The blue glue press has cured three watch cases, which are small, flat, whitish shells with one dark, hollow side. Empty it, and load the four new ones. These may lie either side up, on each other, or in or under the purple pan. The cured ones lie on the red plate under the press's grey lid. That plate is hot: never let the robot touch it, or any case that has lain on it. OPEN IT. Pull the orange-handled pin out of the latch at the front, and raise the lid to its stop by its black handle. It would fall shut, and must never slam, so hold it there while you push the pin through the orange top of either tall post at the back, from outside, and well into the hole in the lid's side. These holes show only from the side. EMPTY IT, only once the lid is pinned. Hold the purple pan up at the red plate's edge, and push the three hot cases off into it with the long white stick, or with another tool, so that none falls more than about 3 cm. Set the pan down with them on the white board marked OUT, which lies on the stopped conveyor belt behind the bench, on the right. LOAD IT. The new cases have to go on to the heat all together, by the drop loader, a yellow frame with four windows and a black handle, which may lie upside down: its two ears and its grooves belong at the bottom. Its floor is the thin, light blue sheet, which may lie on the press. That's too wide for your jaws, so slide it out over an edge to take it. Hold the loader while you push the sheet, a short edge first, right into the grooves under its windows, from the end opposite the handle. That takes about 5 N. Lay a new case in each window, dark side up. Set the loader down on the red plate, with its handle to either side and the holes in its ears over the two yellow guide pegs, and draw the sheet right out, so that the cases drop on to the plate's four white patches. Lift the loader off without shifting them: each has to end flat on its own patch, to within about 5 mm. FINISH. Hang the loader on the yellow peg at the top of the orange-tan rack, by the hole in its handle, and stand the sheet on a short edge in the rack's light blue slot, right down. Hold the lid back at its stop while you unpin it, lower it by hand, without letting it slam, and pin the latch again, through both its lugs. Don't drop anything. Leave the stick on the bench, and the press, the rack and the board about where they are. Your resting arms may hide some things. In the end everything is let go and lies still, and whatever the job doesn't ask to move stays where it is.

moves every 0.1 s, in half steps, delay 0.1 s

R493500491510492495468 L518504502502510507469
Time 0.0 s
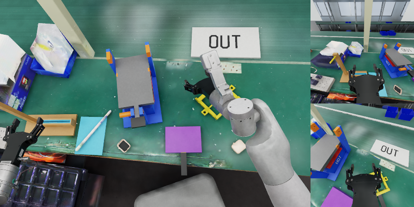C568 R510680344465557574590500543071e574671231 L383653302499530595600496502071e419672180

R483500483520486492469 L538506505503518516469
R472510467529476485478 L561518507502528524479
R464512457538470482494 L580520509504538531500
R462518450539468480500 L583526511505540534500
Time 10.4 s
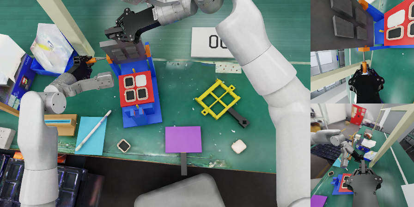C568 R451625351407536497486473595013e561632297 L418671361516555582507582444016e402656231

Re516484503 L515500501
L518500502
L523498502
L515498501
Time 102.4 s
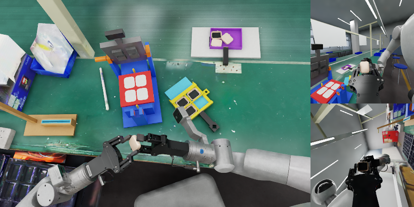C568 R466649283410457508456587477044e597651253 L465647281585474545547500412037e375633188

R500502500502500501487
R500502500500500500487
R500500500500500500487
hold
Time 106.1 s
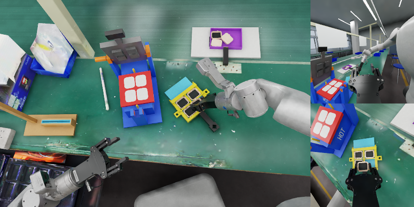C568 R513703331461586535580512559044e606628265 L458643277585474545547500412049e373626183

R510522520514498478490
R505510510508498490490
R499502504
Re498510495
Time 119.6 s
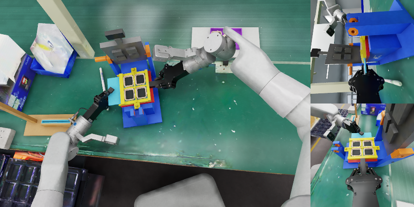C568 R475688344424564492488499599020e577639287 L435690341561499579500600501003e400662216

hold
hold
hold
hold
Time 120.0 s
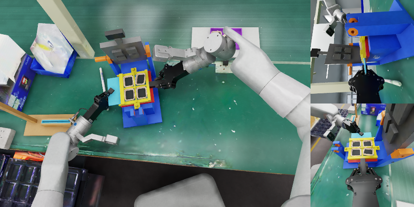C568 R475688344424564491488499599020e577639287 L435690341561499579500600501003e400662216

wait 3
L492500499
L484500498
L469500497
L459500496
L453500496
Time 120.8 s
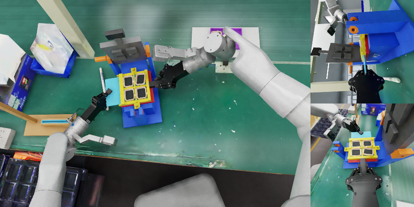C568 R475688344424564492488499599020e577639287 L431690340562499579501600501003e399661216

L450502497
L448502496
L446502498
L444502497
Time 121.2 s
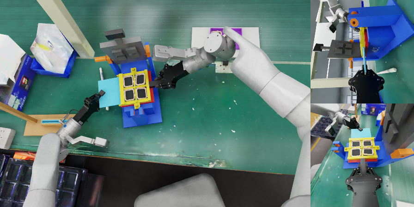C568 R475688344424564492488499599020e577639287 L424690338562498578501600501003e397659217

L446500498
L451500500
L451500500
L454500498
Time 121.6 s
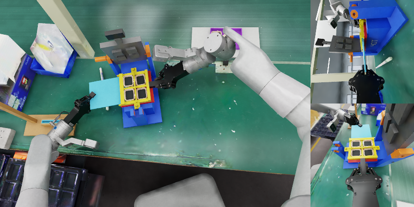C568 R475688344424564491488499599020e577639287 L415690337562498579501600501003e395656219

L454500498
L454500498
L454500498
L465502498
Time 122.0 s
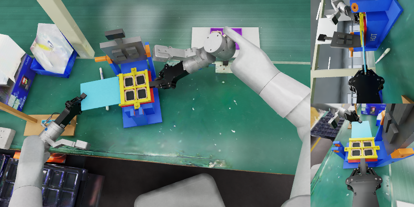C568 R475688344424564491488499599020e577639287 L407690336561498579501600502003e393654222

L475502499
L487502502
L495502502
hold
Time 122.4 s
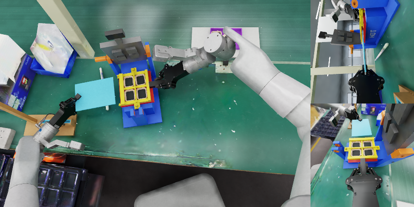C568 R475688344424564491488499599020e577639287 L403690336561499579500600502003e392652222

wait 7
R500496500 L496492499500500513498
R500492500 L493482495499500525498
R500486500 L479462486501496539498
R497480501 L473458480500494549498
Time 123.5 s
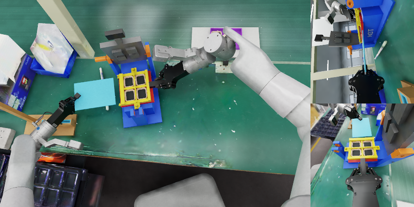C568 R475688344424564492488499599020e577639287 L402688336559511580483599500003e388650216

R497476501 L469454474494488551498
R498472499 L469458474489482549498
R500460500 L470460472484478545498
R500452500 L470462472481474540498
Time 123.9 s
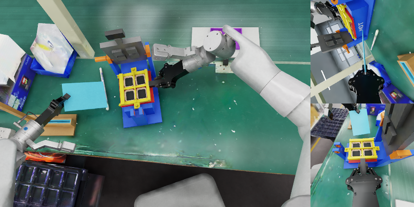C568 R475685343424565492489499599020e577638288 L394680332540536584450586487003e381645201

R499454502 L471464473478470537498
R499460502e507476509 L475468476475470534498
R501472503e508478507 L478470479474468531498
R501484509 L476466483475466529498
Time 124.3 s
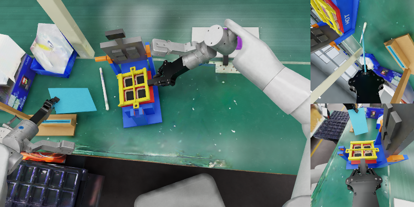C568 R475680342424564490487501599020e578635289 L387676327507559580437565458003e377639196

R500486513 L481468483474466525498
R499486510 L484470486475466523498
R499488510 L485472488475464523498
R499490508 L486474491476462521498
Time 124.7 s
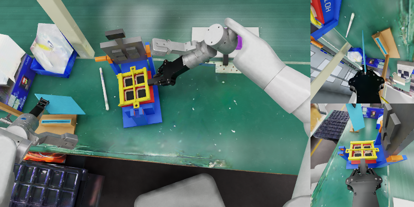C568 R475679343424564490488500599020e579634289 L380672322474573563443542429003e377637206

R500492506 L488476492476460519498e465378585
R501496504 L483478490476460519498e452270593
L448476473471448528498e479222607
L424472462467434533498e531204628
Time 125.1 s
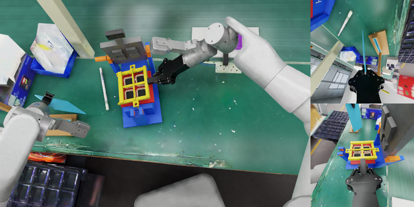C568 R475679343424564491488499599020e579634289 L386671322462579548453528416003e377621223

Re502488505 L405470456463422538498e579222643
Re502488505 L383460452465412545498e622252647
L374444459473420546498e626306622
L387432477485434543498e616368590
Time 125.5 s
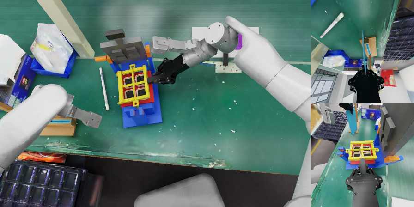C568 R475678344424564492488499599020e579633289 L382675316443581513483504402004e385594240

L426446493494466528497e567438543
L480484497497492509497
hold
hold
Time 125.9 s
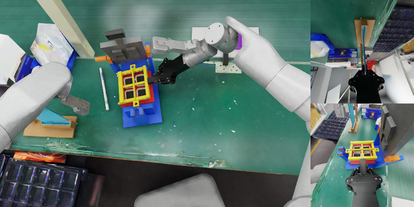C568 R475679343424564491488500599020e579633289 L372668315432573501498500400003e396582249

hold
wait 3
L499504496501502503498
L500506494502506505498
L503506492502508505498
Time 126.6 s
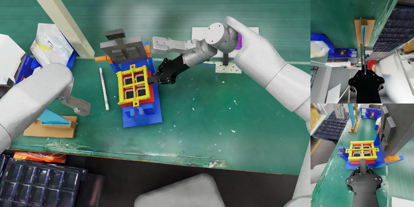C568 R475678343424564491488499599020e579633289 L372669314430572503496500400003e396581249

L503506492502506505498
L501504496e508488501
Le508488501
L499494504
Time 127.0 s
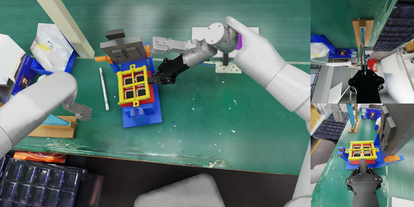C568 R475678343424564491488499599020e579633289 L373670313429570505494501400003e396580248

hold
hold
hold
hold
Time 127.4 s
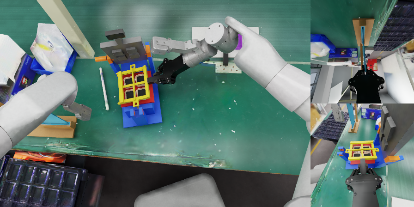C568 R475678343424564491488499599020e579633289 L372669313429570505494501400003e396580249

L503502499
L501504496
L501504498
L498506499
L498508499
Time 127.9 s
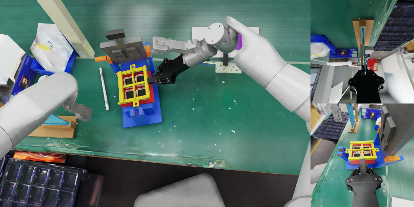C568 R475678343424564491488499599020e579633289 L373670313429570506493501400003e396580249

L498510499
L498510499
L498508499
L500508500
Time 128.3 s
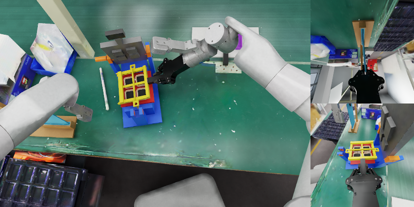C568 R475678343424564491488499599020e579633289 L373671313429570506494502400003e396581249

L500510500
L500512500
L500516500
L501514498
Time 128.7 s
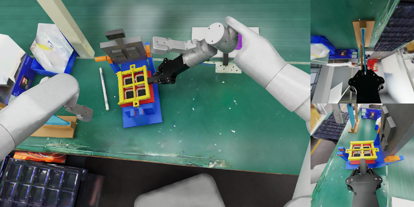C568 R475678343424564491488499599020e579633289 L373673313429570506494502400003e396581249

L500504500
Le507494505
hold
hold
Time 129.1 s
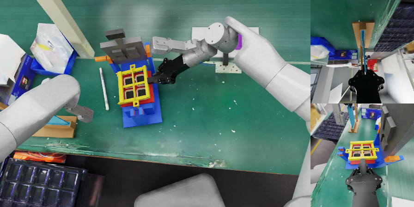C568 R475678343424564491488499599020e579633289 L373673313429570505494501400003e397582250

hold
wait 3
L500512500
L500522500
L500526500
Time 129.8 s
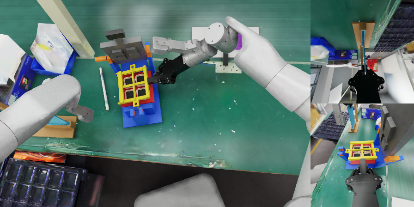C568 R475678343424564491488499599020e579633289 L373675313429570505494502400003e397582250

L500526500
L500516500
L500506500
hold
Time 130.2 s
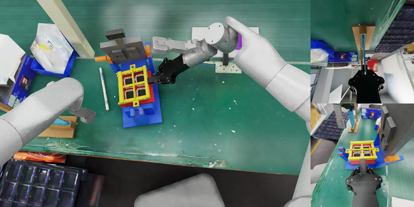C568 R475678343424564491488499599020e579633289 L373678313429570505494501400003e397584251

hold
L500500500500502500520
L500500500500500500520
L499500497498500499516
hold
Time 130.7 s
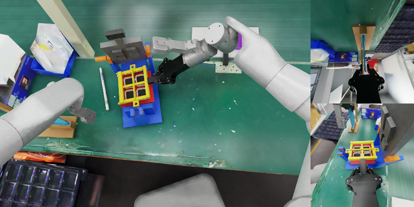C568 R475678343424564491488499599020e579633289 L373678313429570506493501400021e397584251

hold
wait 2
L511482500
L524464498
R501490498499500508490 L552452502506498489506
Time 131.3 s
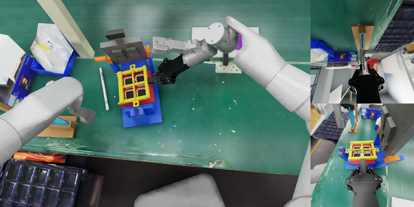C568 R475678343424564491488499599020e580633289 L374675312429570504494500400022e397582250

R501482496498498516490 L575448503511496481506
R489482483482504521490 L588466504520490467505
R475486468467510522490 L594490504524486456500
R471484456456514516490 L592500503526486452500e460500462
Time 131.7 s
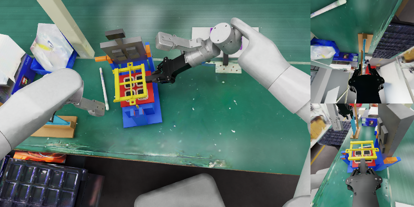C568 R473673341415551488491509599020e581635287 L391669313446584509503513401028e394578245

R474480448451516512490 L594500504526486452500e460508462
R493464453451516512490 L592496503526486452500
R518458462450516510490 L595500502526486450500
R540456478450518510490 L596502500524486451500
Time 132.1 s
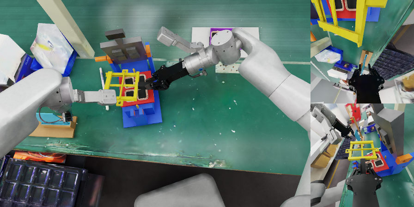C568 R471666332409538482500544590020e584638283 L410669314476595522521527406028e385584237

R547458481450518510490 L596502498524486451500
R555466483450518510490 L596502500524484451500
R557470484450516510490 L594504498524484451500
R560476485450516508490 L594504498524486451500
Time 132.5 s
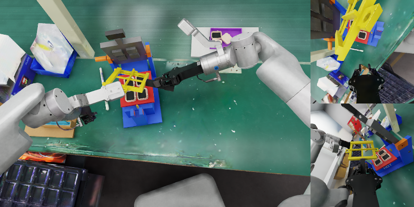C568 R481656329404523483505574568020e592638276 L430668315506592539542533415028e377600229

R563478484450516508490 L593506495524486451500
R565488479450518510490 L595506496524486451500
R564496474448518509490 L596506494522486450500e497582461
R562512463447516506490 L594504493522486450500e503574463
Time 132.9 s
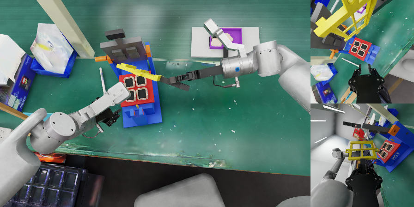C568 R493650327401509489504593536020e601633267 L450668315531577556562529427028e374619222

R559520459449516507490 L591504494522484450500
R552546442456514505490 L594506493522484450500
R548568426461512503490 L594506491522486450500
R529570430474506501490 L597504490522488450500
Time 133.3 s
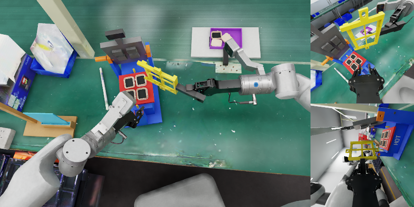C568 R503656317400500499500600505020e610625259 L468667316546550573578517439028e378634216

R514562443488500498490 L597508490521486452500
R503530467 L577510492513490462500
R501510485 L556512492508494473500e540562489
R499500496 L524504498505496487500e525536490
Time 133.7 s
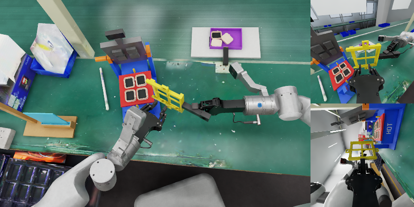C568 R505663310400501499501600500020e612621256 L483667315551527582584502446028e384646214

L510504497500498494500
hold
hold
hold
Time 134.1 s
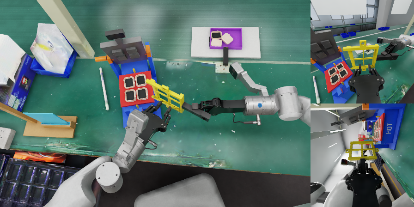C568 R505664310400501499501600500020e612621256 L484668314551526582585500447028e386650213

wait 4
L504502508500498500489
L506504513500498500489
L512504519500498500492
L513506524
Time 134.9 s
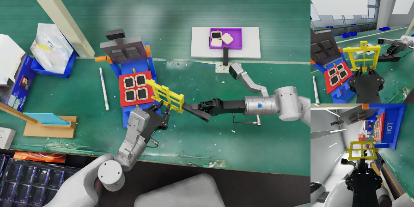C568 R505663310400501499501600500020e612621256 L485668317550526583586500448018e388651215

L515504524
L513506522
L512504515
L509504510
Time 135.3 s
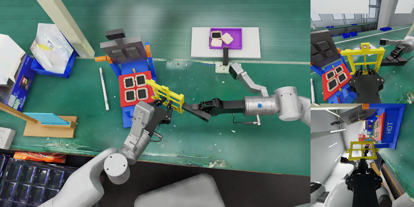C568 R505663310400501499501600500020e612621256 L487669321549525583586500449017e391652218

L507504505
L504502501
L503502499498502499483
L503500499498500499483
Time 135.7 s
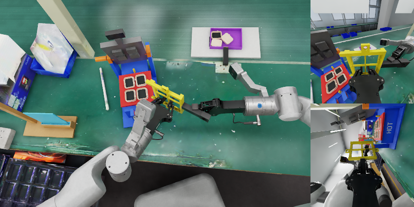C568 R505663310400501499501600500020e612621256 L488669322550525583586499449009e391653219

L500500500500500500492
hold
hold
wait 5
R500500500500500500519
